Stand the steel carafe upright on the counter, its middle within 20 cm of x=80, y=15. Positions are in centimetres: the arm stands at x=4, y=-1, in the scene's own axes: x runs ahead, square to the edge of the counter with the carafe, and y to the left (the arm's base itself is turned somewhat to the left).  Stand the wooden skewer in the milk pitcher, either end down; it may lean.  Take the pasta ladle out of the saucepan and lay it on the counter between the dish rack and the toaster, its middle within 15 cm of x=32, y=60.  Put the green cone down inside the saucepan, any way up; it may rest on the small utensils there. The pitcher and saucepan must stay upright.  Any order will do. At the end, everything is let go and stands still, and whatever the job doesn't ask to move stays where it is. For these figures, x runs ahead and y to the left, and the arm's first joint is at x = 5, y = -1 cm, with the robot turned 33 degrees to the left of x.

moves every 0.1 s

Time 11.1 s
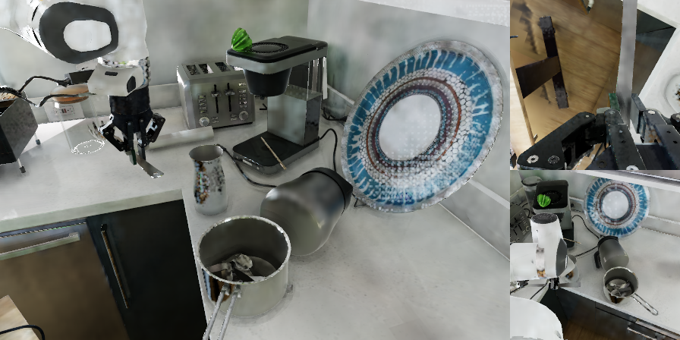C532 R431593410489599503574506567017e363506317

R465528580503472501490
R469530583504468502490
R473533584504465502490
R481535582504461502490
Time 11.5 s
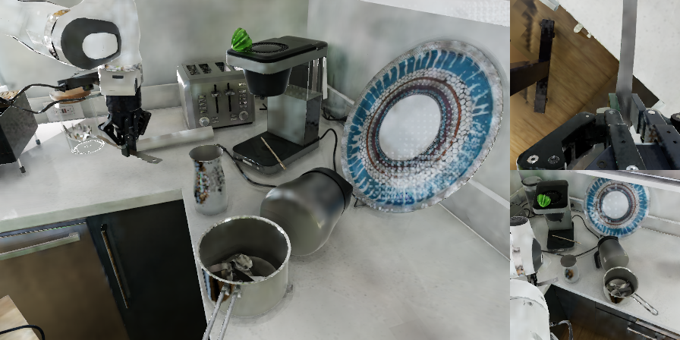C532 R420600430486599503553506585017e372506326

R487536582503459502490
R495535578503458502490
R500534577504457502490
R505532569504459503490
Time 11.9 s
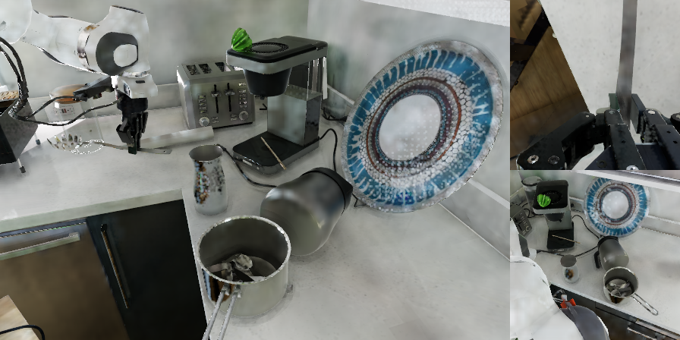C532 R414611453483598498508504600017e389513344

R508530562504461503490
R508531548502468502490
R507533538502474501490
R505539525501483501490
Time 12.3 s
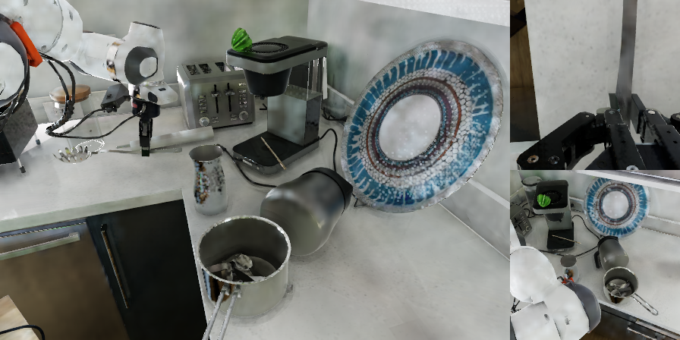C532 R416622466481598495478501598017e400523356

R503543516500489500490
R502540510501494499490
R503535509502497498490
R503525508502498497490
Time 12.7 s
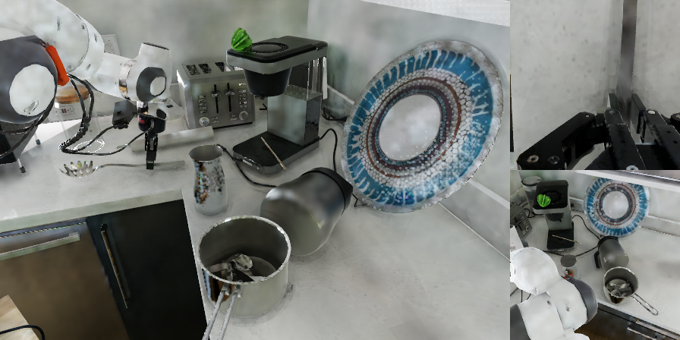C532 R416634468479597492473502596017e404529362

R503518506502498497490
R503509505503498496490
R503504505503498496490
R500500500500500500490
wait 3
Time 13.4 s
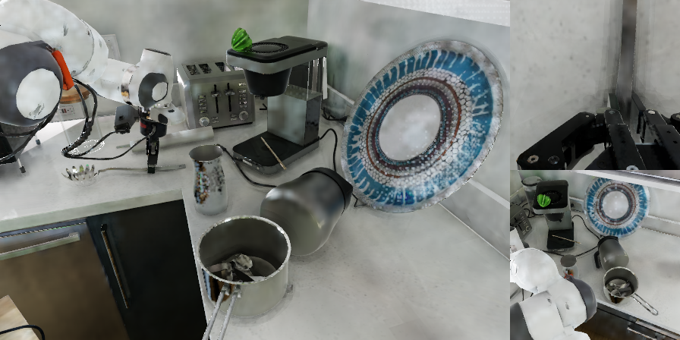C532 R416636468478597492473502596017e405530363

R500500500500500500532
R500500500500500500532
R500500500500500500531
R499500500500500500522
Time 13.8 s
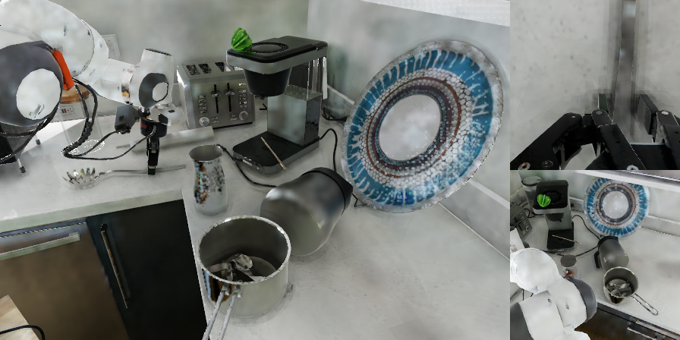C532 R416636468478597492473502596041e405530363

R499500500500500500512
hold
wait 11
R500492500
R500486500
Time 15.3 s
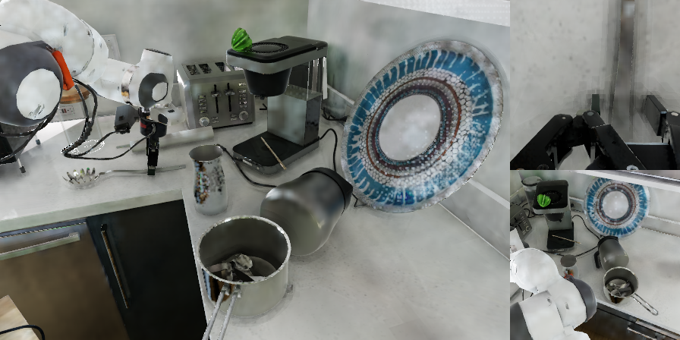C532 R416636468478597492473502596049e405530363

R502468500500500499500
R504452498501499498500
R512440497503498493500
R519434496504496489500
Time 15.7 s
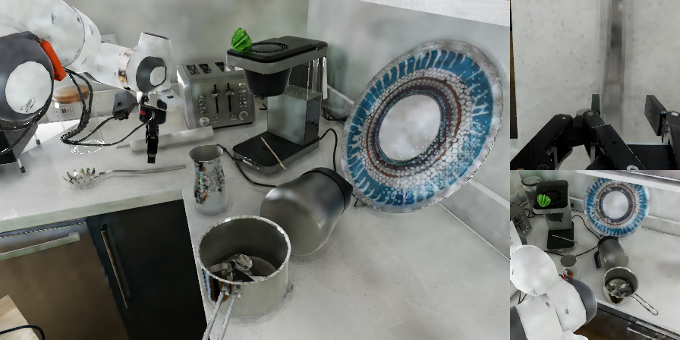C532 R418624470481598494473500596049e402527360

R529427494506495485500
R538423492507493481500
R545420490507493480515
R548419489506493479515
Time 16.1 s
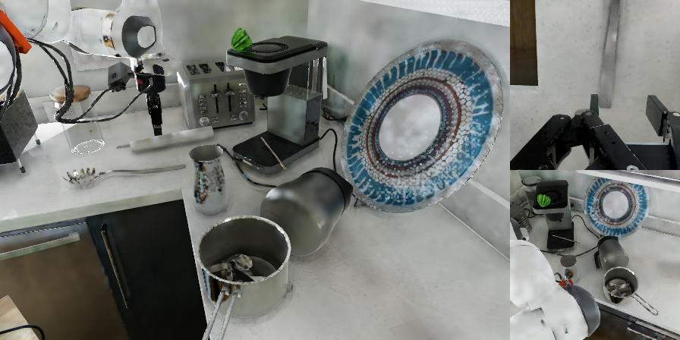C532 R428601470496600502468496595056e397520354

R549420489506493480537
R549421491506493480528
R549422492506493480524
R550423492506494480517
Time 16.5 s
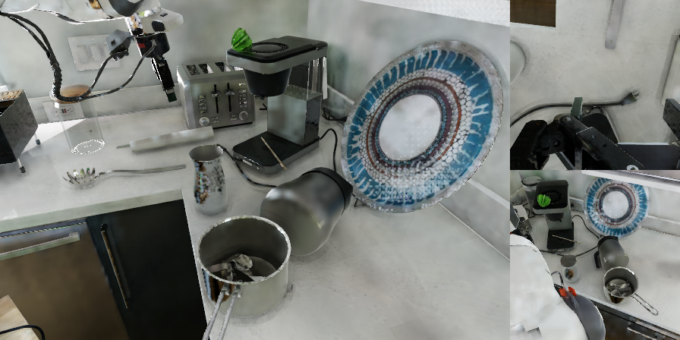C532 R440580469512599510463495593080e392515348

R551424493505494480508
R552424494505494481500
R554425495506493480500
R555425497506493480500
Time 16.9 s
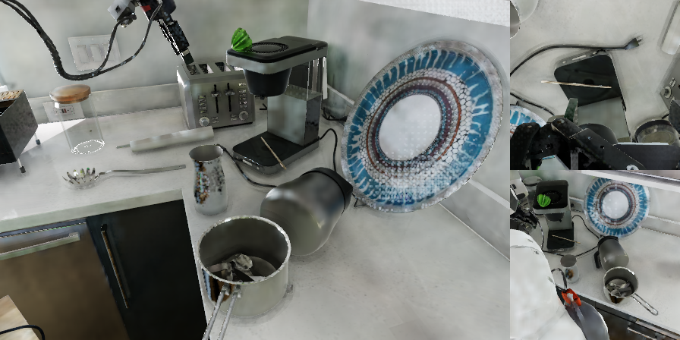C532 R456553468532593520456496590088e390513345

R554431499507493479500
R553435503507493479500
R547448506507493481500
R542458507506493482500
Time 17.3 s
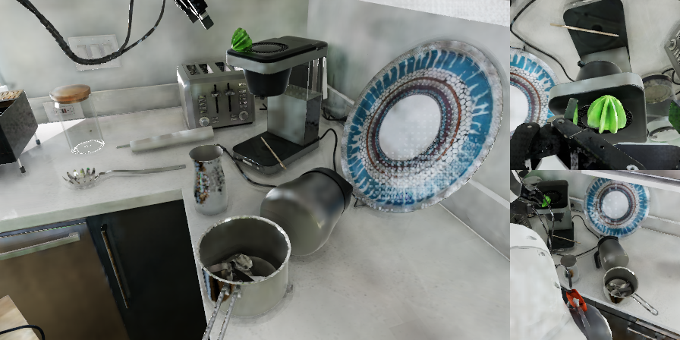C532 R469534467546584528451498587088e391513344

R537476509505494486500
R534490511504495488500
R528502511502497492500
R523510512501497494500
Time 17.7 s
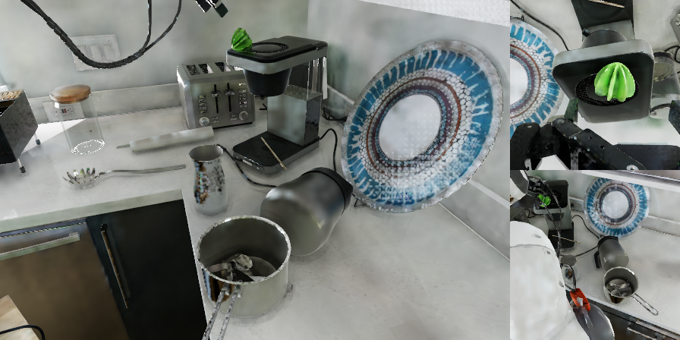C532 R477530469552579532449498586088e392513344

R516510511500497495500
R511506509500497496500
R509502507500498496500
R507500505500498496500
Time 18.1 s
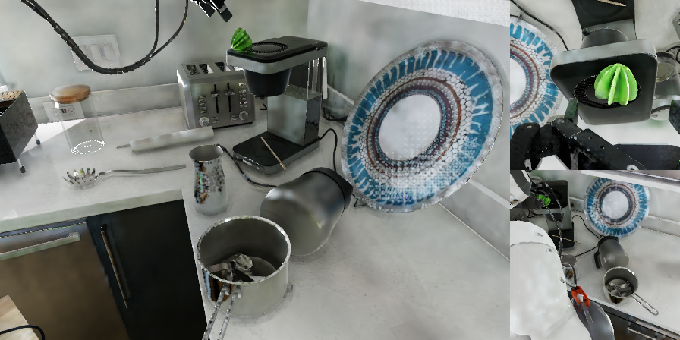C532 R479532470553579532449499586088e393514345

R507499505501498496500
R507499505501498496500
R506501505500498497500
R504503503
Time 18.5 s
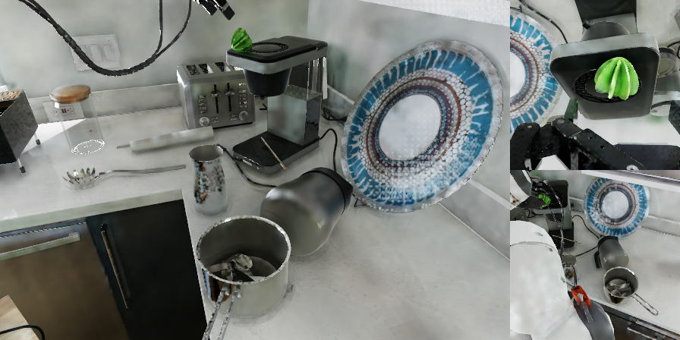C532 R480531471554577533448500585088e393514345

R501503502
hold
hold
hold
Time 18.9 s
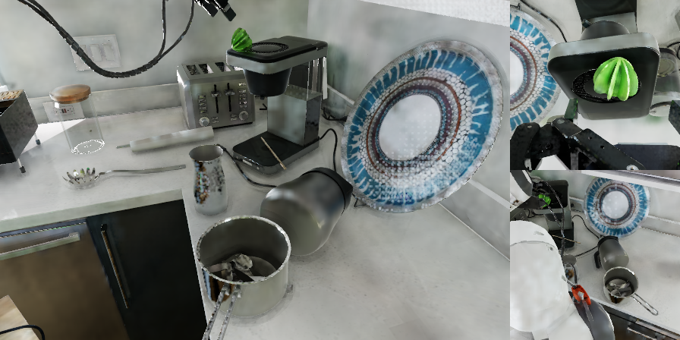C532 R481532471555577534447500585088e394515345

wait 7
R503504501
R505508503
R512516508
R518524514
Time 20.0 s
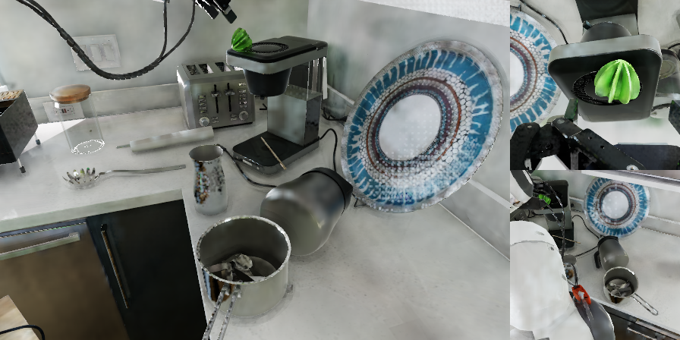C532 R482534472555577533447501585088e395515346

R523530519
R526533522
R525530521
R523525520
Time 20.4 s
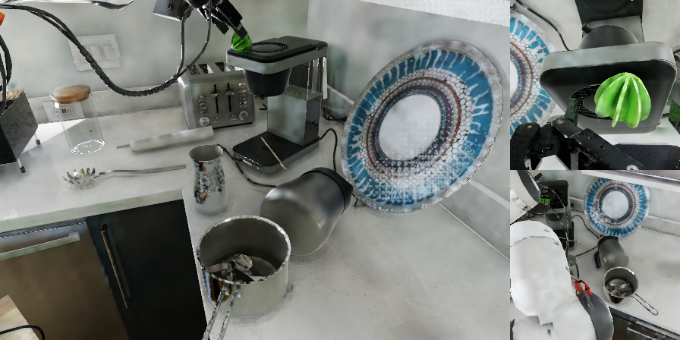C532 R487544475554577533446502584088e398518349

R519517517
R515511515
R511505512502502500460
R507501511502502500460
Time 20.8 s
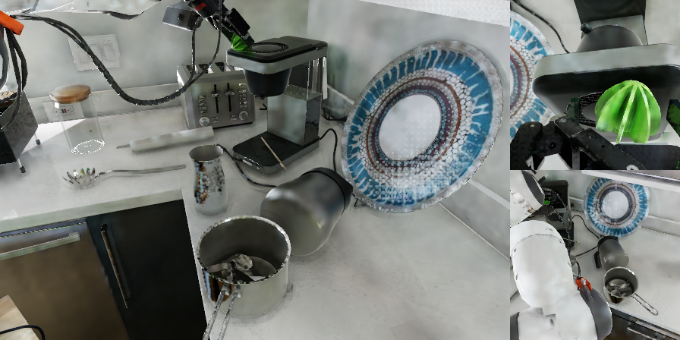C532 R491548477554577533446502584085e401520351

R505499509502502500460
R504499509502502500460
R504499508502502500460
R503500508502502500460
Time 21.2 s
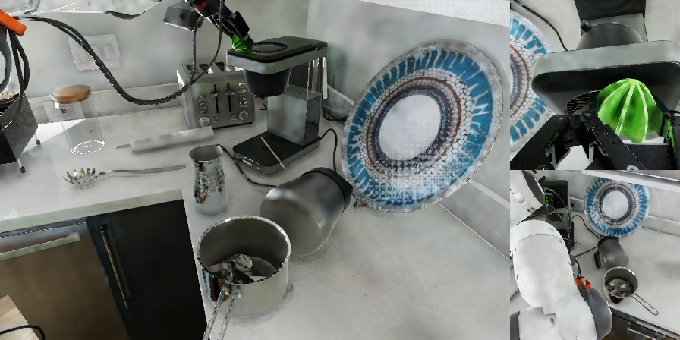C532 R491548478554577533447501584052e401520352

R503500508502501500460
R502500506501501500460
R501500504501500500460
hold
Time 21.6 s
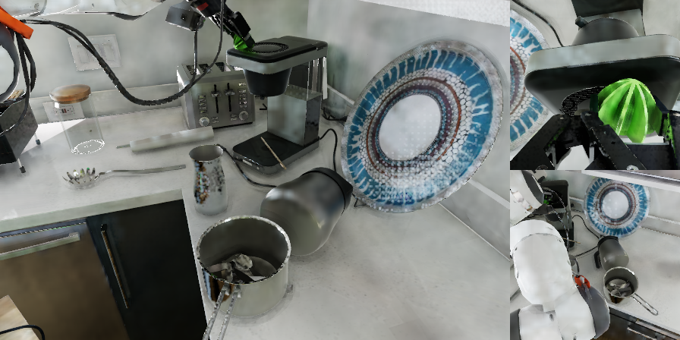C532 R492548480555577534447500585051e402522353

hold
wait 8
R498495498
R497488497
R495477491
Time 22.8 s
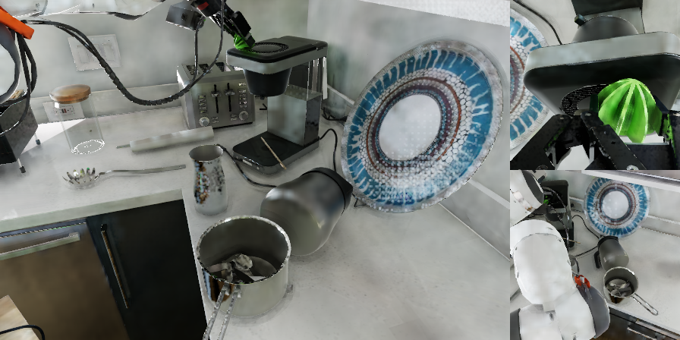C532 R492547480555576534447500585051e402521353

R492466486499500501490
R490469471497498503490
R489476458495497505490
R489489438493496506490
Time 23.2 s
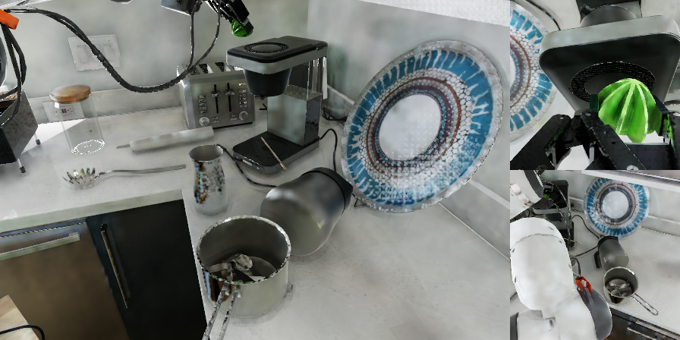C532 R492538475554576536446498584051e400519349

R489502421492495507490
R487515408491494507490
R484523401492494506490
R483531401493494505490
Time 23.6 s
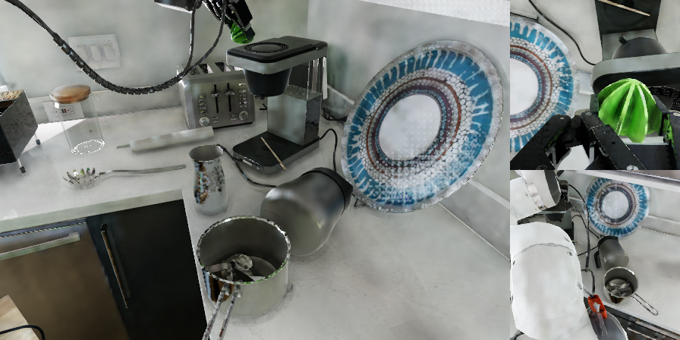C532 R492539453547582533443499582051e392511337

R481536401494494505490
R481541404494495504490
R481542406495495504490
R481544409495494504490
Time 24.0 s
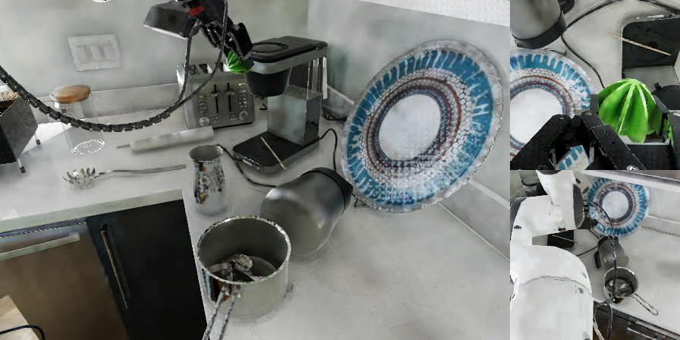C532 R491550427541586530440501580051e379506323

R481545412496494504490
R482545414496494503490
R483545417497494503490
R484545419497494503490
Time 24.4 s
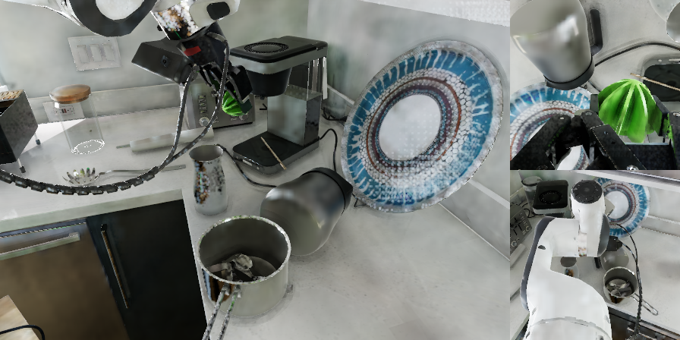C532 R489563402536589528437501577051e369505314

R484545421497493504490
R485545422497493504490
R486545424497493504490
R488543430497493503490
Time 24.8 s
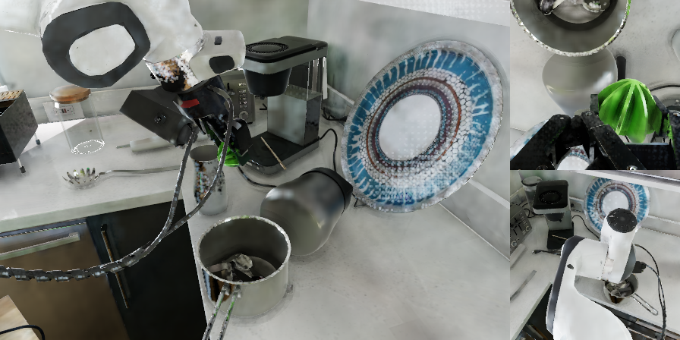C532 R488577378530592525433501575051e363506307

R489540435498493503490
R490535448498494503490
R492530459498494502490
R496530476499495501490
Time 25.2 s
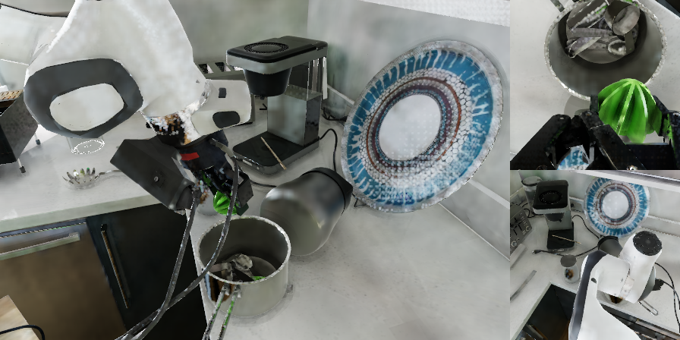C532 R487589361525594524430500572051e361506303

R499532489500495501490
R501528498500496500490
R502523503
R502514505
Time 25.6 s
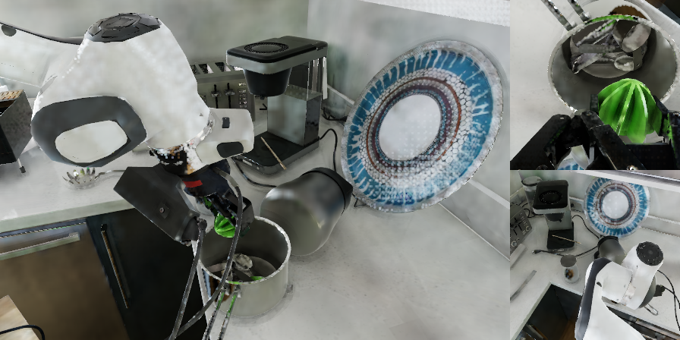C532 R487597358524594523429500571051e363506304

R501506506
R500501505
R499499505
R499499505
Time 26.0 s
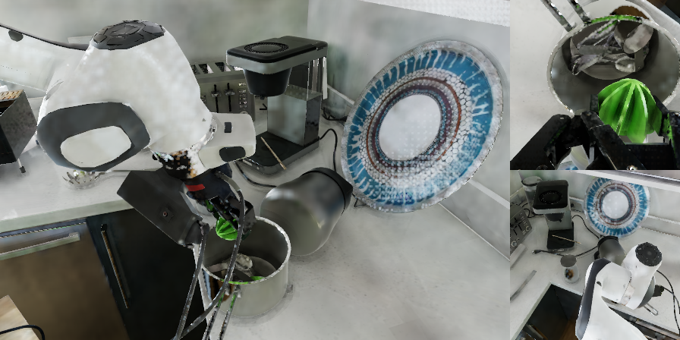C532 R488598359524594523429501570051e364506304

R499499505
R499499504
R499499502
hold
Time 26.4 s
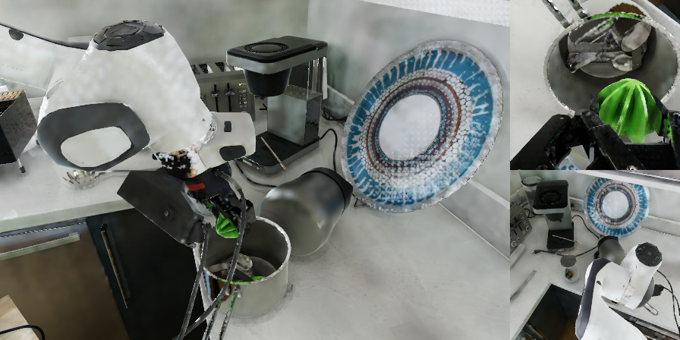C532 R488598359524594525428500569051e364506304

hold
hold
R501505502
R503511503
R507526506500501500490
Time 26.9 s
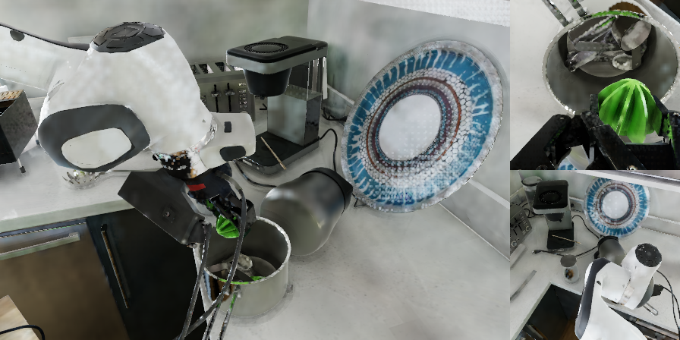C532 R488599360524594525428500569051e365506305

R510540509
R512549510
R514552511499501501490
R513544508
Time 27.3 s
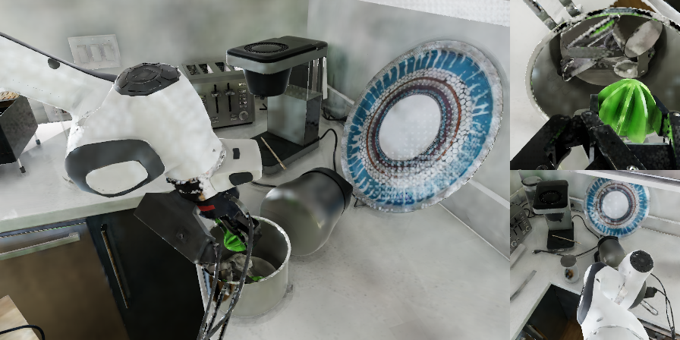C532 R490611364524594525428500570051e373505309

R512536506
R510527504
R509521503
R509518503
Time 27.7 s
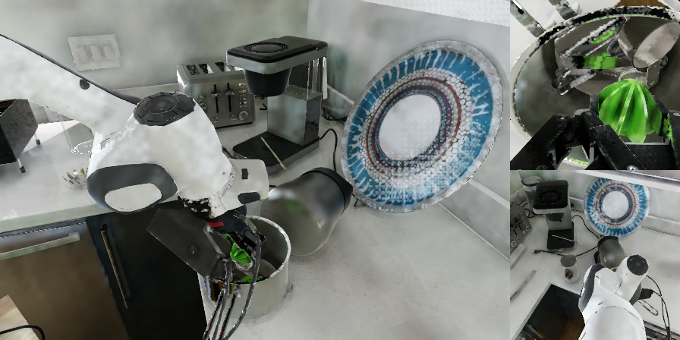C532 R492620365524594524429500570051e380505314

R509517504
R509516503
R509515503
R508511502499501500516
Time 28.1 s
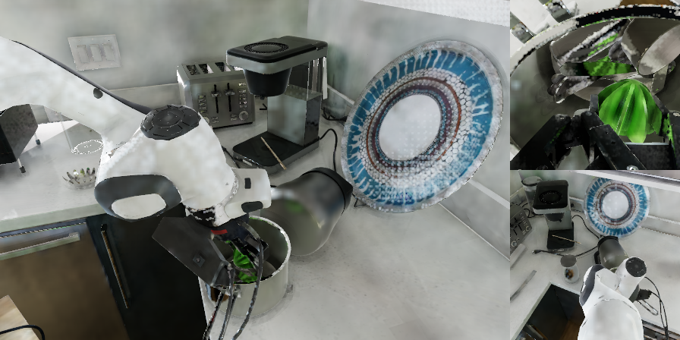C532 R493625366524594524429500570051e383506316

R507507501499501500516
R506503501500501500516
R505501501500501500510
R504500500
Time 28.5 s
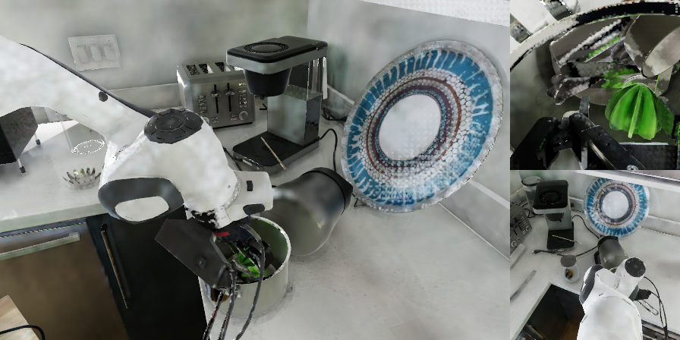C532 R494626366525594524429501570067e384506317

R504501500
R502501500
hold
hold
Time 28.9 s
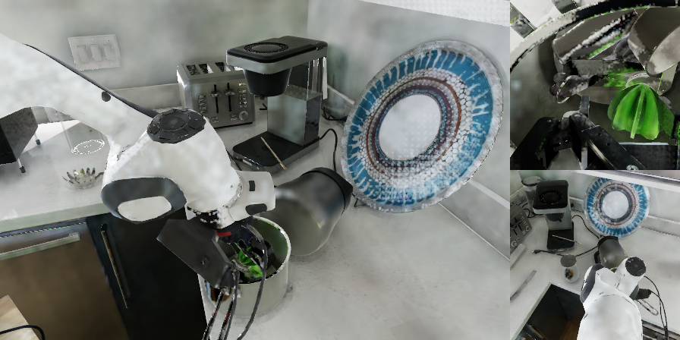C532 R495626366525594524429501570067e385506318

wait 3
R498494498
R497488497
R492472493
R487457488
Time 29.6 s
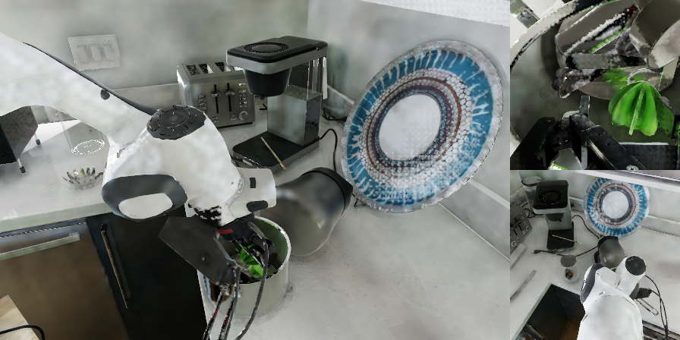C532 R495623367526594524429501571067e384506316

R481446485499498501500
R478440483499498502500
R478446489496494502500
R480454497493490501500
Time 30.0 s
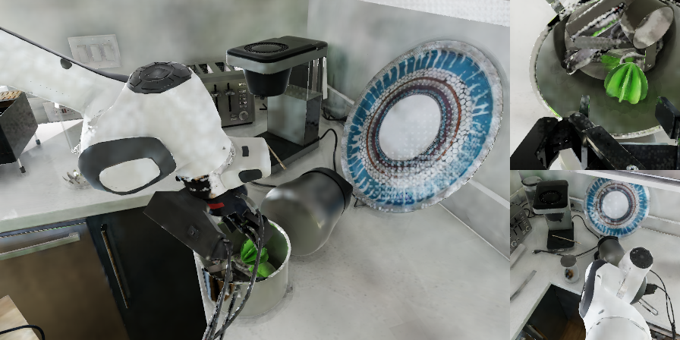C532 R493610364525594524428501569067e375505310

R483463510488483501500
R487468519484477501500
R491472527480471500500
R495475532478467500500
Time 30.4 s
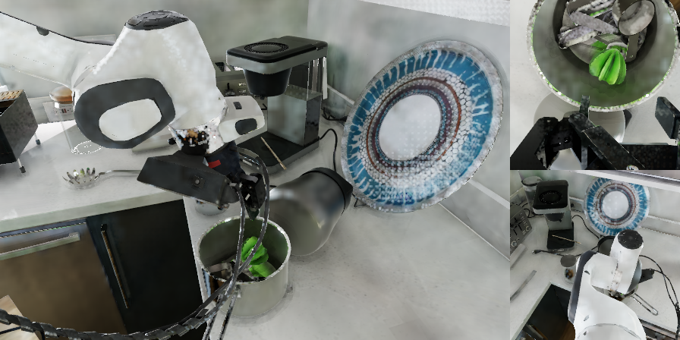C532 R489598371521596517414510550067e372505310

R500482536476464500495
R504488537475464500495
R508495538474463500477
R511500539474463500482
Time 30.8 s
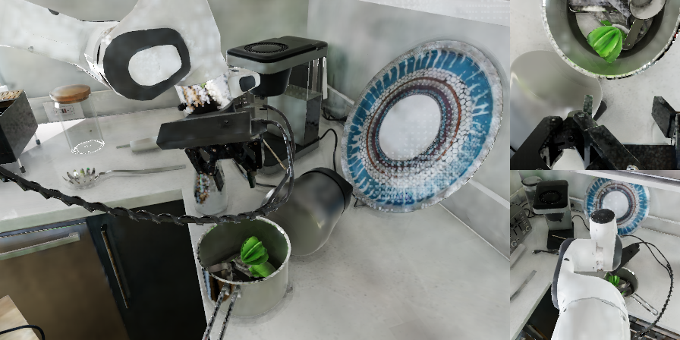C532 R488594384520598503403520513056e378505316

R514504540474463500483
R517507541474464500493
R520511543474464500500
R523514544474464500500
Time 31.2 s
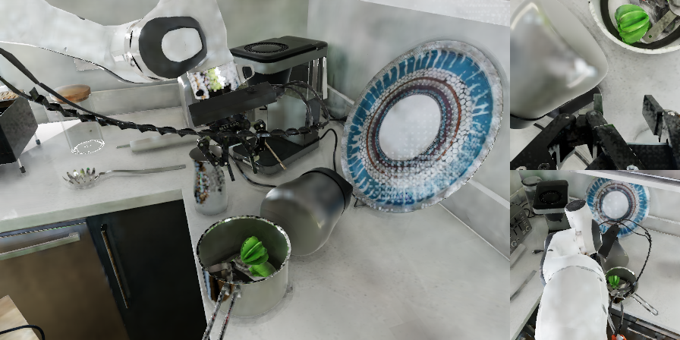C532 R491596397524596488406520473044e388508328

R527519547474464500500
R531522549474464500500
R535525549475466500500
R538526549477468500500
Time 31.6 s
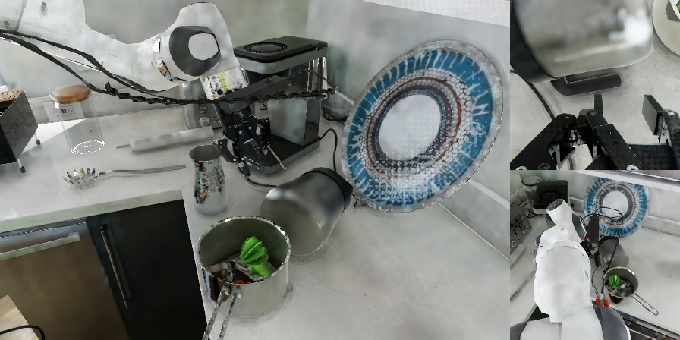C532 R497603411531592478420513441044e397513340

R538524544480473500500
R538522539482477500500
R536520529486483500500
R533520522488487500500
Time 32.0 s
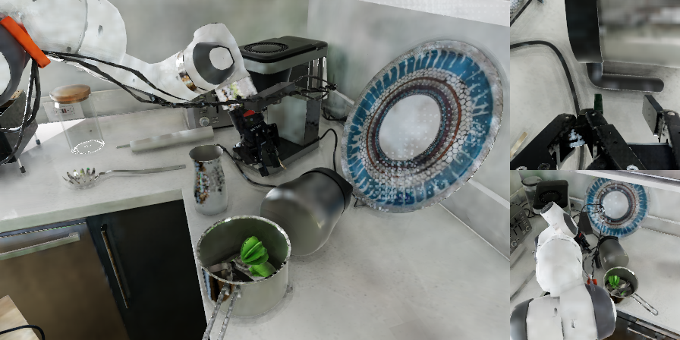C532 R507612424539588472439502421044e407524353

R530523510491491501500
R527525500493494501500
R522521494495497501500
R519516492497498500500
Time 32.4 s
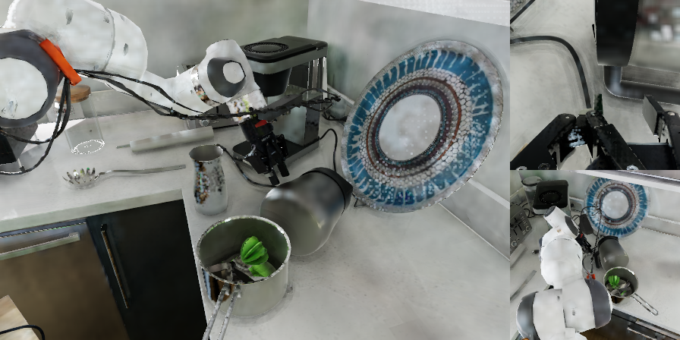C532 R512620426540586469443497418044e411531358

R514507494
R511501497
R508497498
R507496499
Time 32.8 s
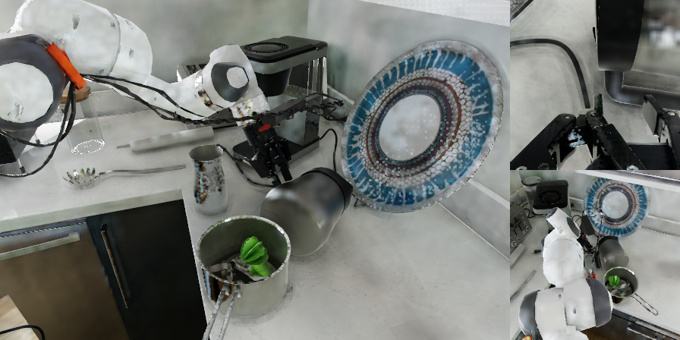C532 R514622425540586468443496418044e413532359

R507497499
R507498498
R506498498
R504500499
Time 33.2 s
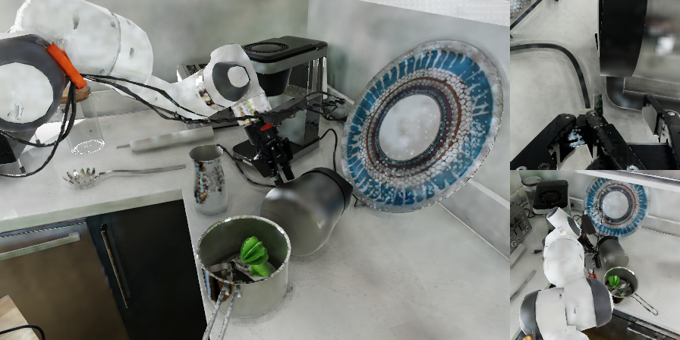C532 R516621425541586469444496417044e413532359

hold
hold
R499501502
hold
